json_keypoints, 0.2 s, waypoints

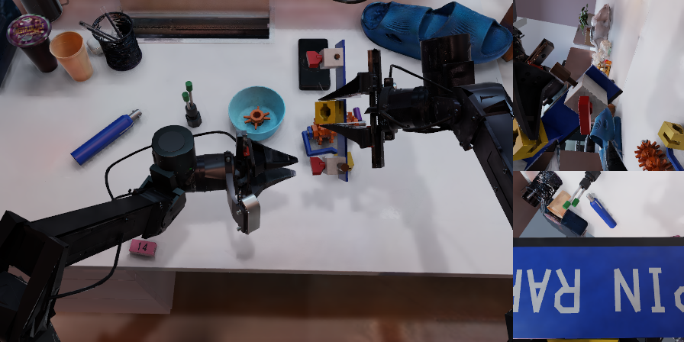R 427 -75 251, 22 86 -46, -82 -9 -56, 34. L 362 -19 189, 15 -99 -7, -20 4 -98, 28. Camera 17 -3 843, 46 5 -89, 5 -100 -3
{"right": {"points": [400.5, -178.8, 305.5, 448.9, -72.9, 265.8, 404.3, -77.7, 235.6]}, "left": {"points": [343.8, 99.0, 197.5, 357.3, -18.3, 165.3, 367.1, -20.2, 212.5]}}

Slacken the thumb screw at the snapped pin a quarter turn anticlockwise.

{"right": {"points": [400.6, -178.8, 305.4, 444.5, -73.4, 262.7, 408.9, -77.2, 238.6]}, "left": {"points": [346.1, 88.2, 197.6, 359.3, -29.2, 165.6, 369.2, -31.1, 212.3]}}
